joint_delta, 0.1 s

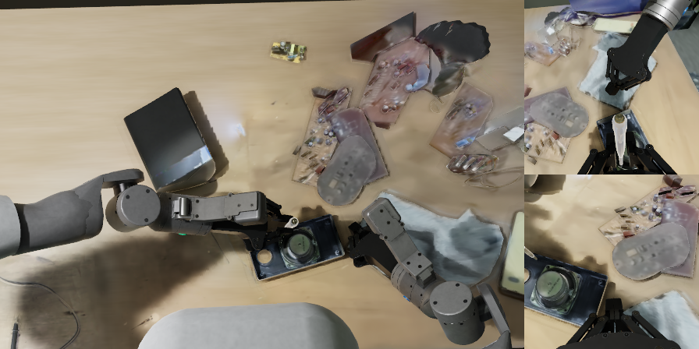R joints -41 26 -5 -120 2 27 20, 280 -159 76, 59 42 -68, 58 -81 0, 0. L joints -77 42 126 -104 -56 -11 -15, 278 -42 146, -4 -87 -49, -100 5 0, 12. Camera 112 3 1172, 24 -1 -97, -3 -100 0

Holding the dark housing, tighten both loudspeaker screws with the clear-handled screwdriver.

R485499491499491496491500 L517504501526504456481488
